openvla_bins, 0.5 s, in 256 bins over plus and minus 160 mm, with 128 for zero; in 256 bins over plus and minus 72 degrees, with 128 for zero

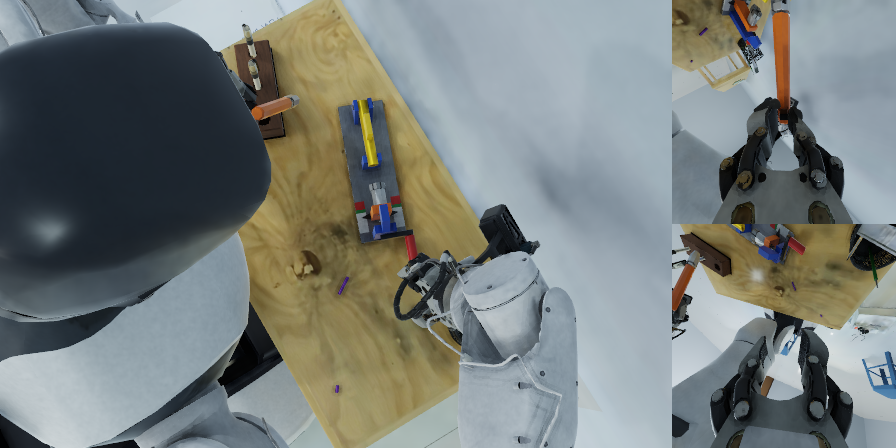R 101 80 1069, -32 -4 94, 54 81 22, 44. L -124 -168 1150, 89 39 23, 44 -83 -33, 10. Camera 1359, 0 -16 -99

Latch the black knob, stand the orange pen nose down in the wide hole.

128 128 128 128 128 128 94 113 98 137 90 106 115 0
